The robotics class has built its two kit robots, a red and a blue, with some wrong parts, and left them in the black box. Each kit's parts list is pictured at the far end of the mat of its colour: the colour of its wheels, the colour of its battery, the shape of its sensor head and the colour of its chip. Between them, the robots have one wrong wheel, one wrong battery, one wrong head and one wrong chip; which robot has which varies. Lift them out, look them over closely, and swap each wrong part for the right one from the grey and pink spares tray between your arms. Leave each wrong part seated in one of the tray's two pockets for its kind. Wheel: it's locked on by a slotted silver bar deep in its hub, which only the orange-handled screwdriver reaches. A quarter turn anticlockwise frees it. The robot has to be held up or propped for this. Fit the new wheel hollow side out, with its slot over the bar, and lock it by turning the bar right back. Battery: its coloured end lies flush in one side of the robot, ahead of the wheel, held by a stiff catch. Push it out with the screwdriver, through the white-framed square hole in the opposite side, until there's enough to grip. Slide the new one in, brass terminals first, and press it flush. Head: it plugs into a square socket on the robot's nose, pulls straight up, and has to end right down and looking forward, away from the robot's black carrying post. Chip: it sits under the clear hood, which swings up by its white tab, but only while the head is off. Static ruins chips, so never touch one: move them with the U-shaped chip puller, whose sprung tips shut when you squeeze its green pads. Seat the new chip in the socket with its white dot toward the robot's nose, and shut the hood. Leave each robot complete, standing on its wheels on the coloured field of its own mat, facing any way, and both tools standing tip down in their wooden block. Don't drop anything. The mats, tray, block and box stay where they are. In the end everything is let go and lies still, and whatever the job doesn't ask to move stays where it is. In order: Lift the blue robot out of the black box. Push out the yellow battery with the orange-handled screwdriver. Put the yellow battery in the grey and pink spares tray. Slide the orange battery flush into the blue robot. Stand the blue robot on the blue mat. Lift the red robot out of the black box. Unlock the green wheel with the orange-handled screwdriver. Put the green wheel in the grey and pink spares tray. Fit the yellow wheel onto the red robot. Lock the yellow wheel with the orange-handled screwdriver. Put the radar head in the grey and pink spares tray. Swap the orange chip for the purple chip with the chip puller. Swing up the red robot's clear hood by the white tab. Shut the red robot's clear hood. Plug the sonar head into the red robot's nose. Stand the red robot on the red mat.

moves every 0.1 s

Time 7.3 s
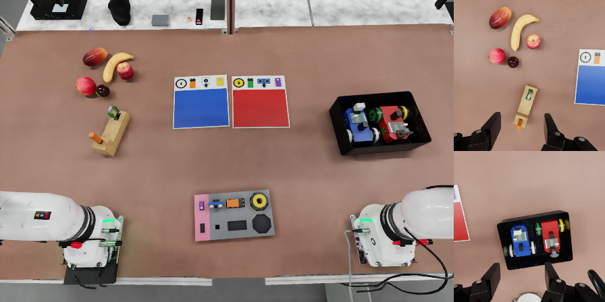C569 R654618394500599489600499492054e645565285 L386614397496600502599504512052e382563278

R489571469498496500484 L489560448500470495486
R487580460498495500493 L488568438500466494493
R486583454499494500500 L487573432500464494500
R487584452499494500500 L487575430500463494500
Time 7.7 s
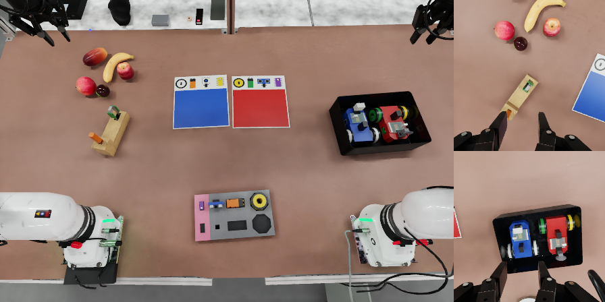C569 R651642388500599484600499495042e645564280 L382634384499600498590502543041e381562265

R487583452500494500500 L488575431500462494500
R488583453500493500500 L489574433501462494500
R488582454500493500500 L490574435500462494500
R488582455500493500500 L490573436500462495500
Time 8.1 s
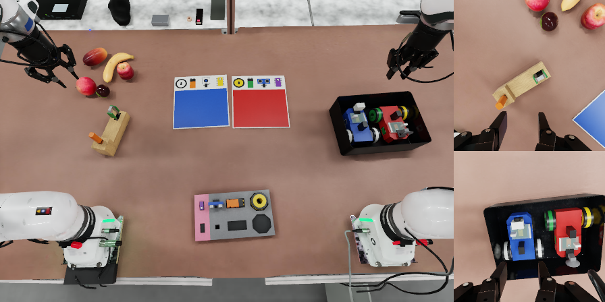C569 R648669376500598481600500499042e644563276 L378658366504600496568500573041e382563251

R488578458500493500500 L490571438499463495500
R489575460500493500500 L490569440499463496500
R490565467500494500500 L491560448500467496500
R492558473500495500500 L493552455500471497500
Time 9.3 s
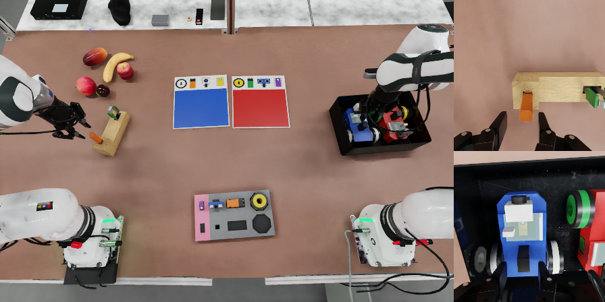C569 R643707360501598478600500504042e644565284 L373694342511599496524501597041e385564243

R499501500502497500500 L502501502
R499501500502497500500 L502501502
hold
hold
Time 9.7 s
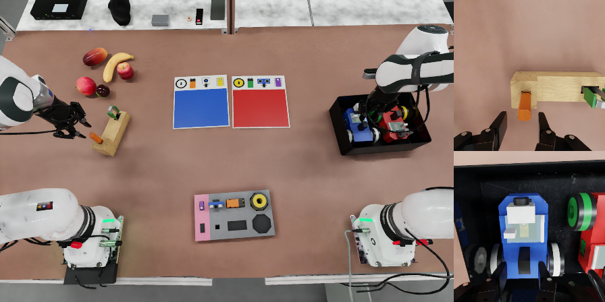C569 R643708360501598479600500506042e644565284 L374694342512599497522500598041e385564243

hold
R501498499
R501497499
R500497500
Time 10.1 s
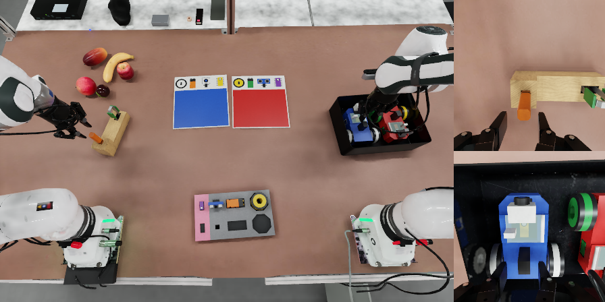C569 R643708360502598479600500507042e644565284 L374694342512599497522500598041e385564243

R500497500
R500497500
R501503498 L500506500499500501500
R501510496500501501500 L501513500
R501518494 L502522499
R501526492 L503528499499500501500
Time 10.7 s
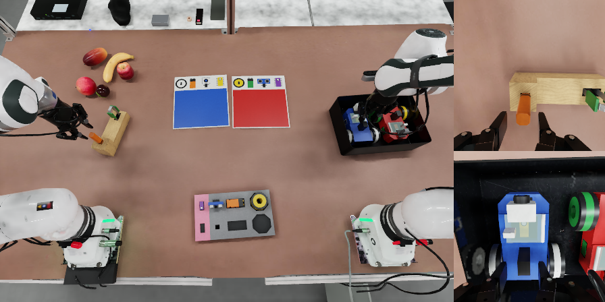C569 R643709360502598480600499507042e644565283 L374697342511599497521500598041e385564245

R501530493 L504532498
R501533494 L505533498
R501531497 L506532499
R501527499 L507531499
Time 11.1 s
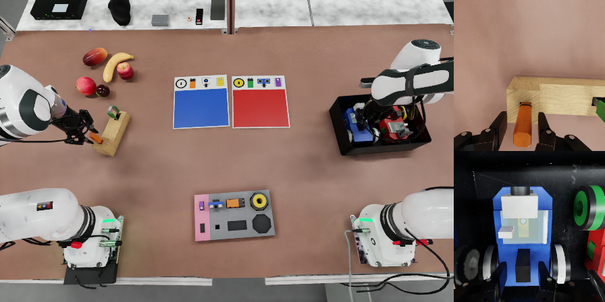C569 R643716357502598481600499507042e644565286 L374707341510599497520501598041e383562255

R501520501 L507524500
R501514502 L506519500499503500500
R501510503 L505510500500503499500
R501509503 L505504501500503499500
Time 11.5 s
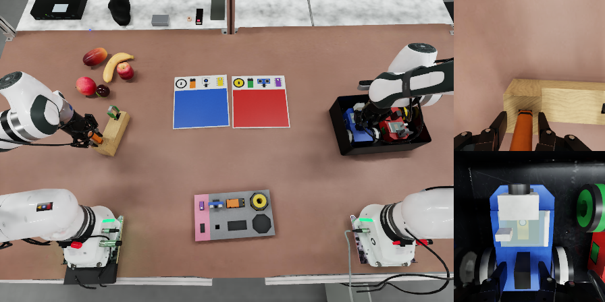C569 R643718356502598480600499507042e643566288 L375713341510599496519502598041e382562262

R501508503 L504500502501503499500
R501506504 L504498502501503499500
R500504504 L504498502501503499500
R499501504 L504498502501503499500
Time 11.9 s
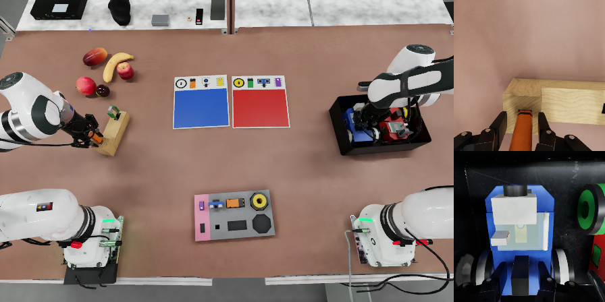C569 R644720357502598479600500507042e644567291 L375714341510599496520502598041e382562262

R499500503 L503498502501503499500
L502498502
R500498499 L500498501
R500498498 L499498501
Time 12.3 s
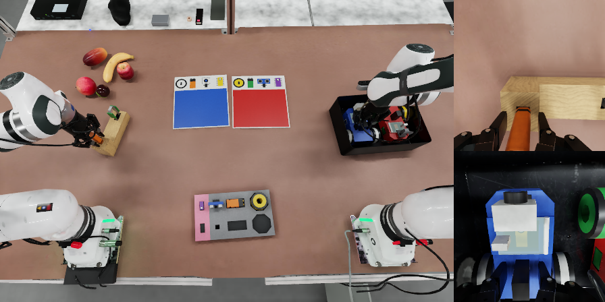C569 R643721358501598480600500506042e644567292 L376714341510599496522502598041e382562262

R500498498 L499498501
R500498498 L499498500
R500498498
R500498498
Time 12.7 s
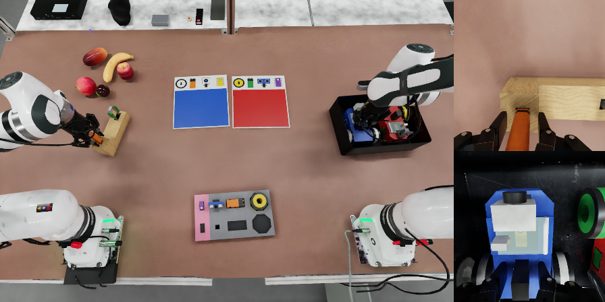C569 R644721357501598479600500506042e644567292 L376713342511599496522501598041e382562262

R499498498
R499498498
R499498498
R499498499
R499498499
R499498499
R499498500500500500460
R499498500500500500460
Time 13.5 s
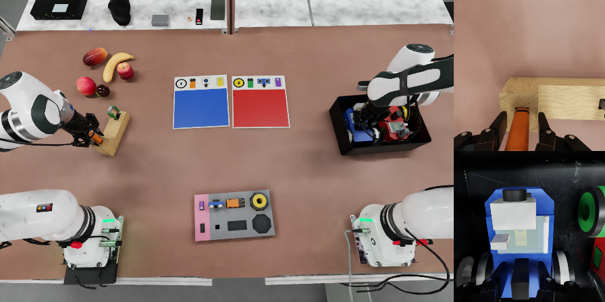C569 R644721357501598479600500506042e644567292 L376713342511599497522501598041e382562262

R499498500501500500460
R500498500501500500475
R500498500501500500481
R500498500501500500481
R500498500501500500481
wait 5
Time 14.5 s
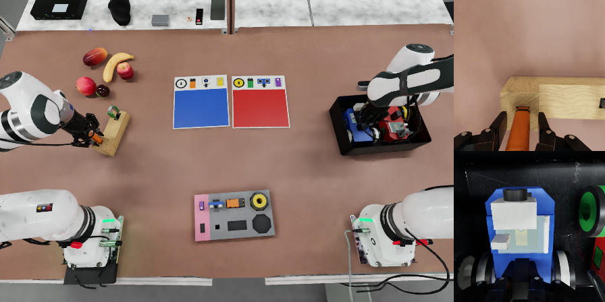C569 R643721357501598479600500506019e644567292 L376713341511599496522501598041e382562262

hold
hold
hold
hold
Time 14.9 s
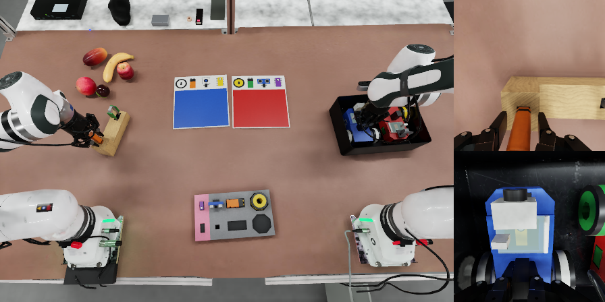C569 R643720357501598479600500506019e644567291 L376713341511599496522501598041e382562262

hold
R500495501
R500491501
R500479501
R500468499
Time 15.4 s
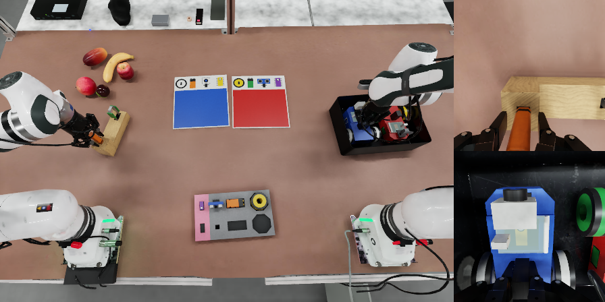C569 R643718358501598481600500506019e644566289 L376713341511599496522501598041e382562262

R500455498
R500447498
R500442499
R500441501
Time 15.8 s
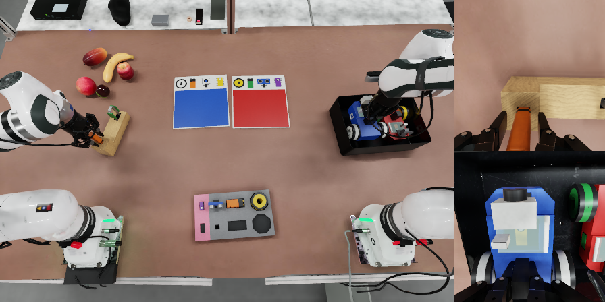C569 R643705356501598480600501506019e644563277 L376713341511599496522501598041e382562262

R500442502
R501443504
R493446503498491501490
R485449502497482503490
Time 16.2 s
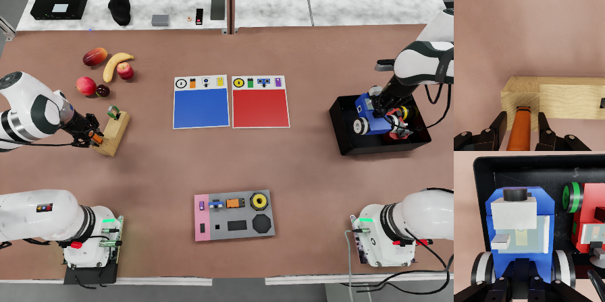C569 R642689355500598480599502510019e644562265 L376713341511599496522501598041e382562262

R474459500496471505490
R466467499496465507490
R459476498495461507490
R457481497494459507490
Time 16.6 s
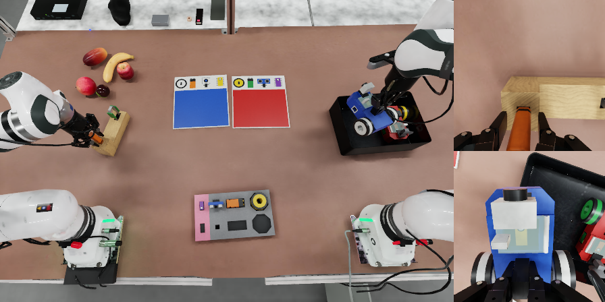C569 R634680353501598478589509544019e644562260 L376713341511599496522501598041e382562262

R456486497493459507490 L500501501500500501460
R455488497492459506490 L500501501500500501460
R455491498491459506490 L500501501500500501460
R454493499490459505490 L500501501500500501476
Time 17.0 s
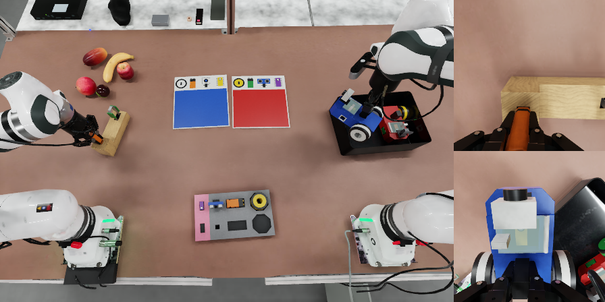C569 R621678349505597475562517577019e643562260 L376713341511599496522501598020e382562262

R453496500489459504490 L500501501500500501479
R452499501489458503490 L500501501500500501479
R452501502488458501490 L500501500500500500479
R453502503488458500490
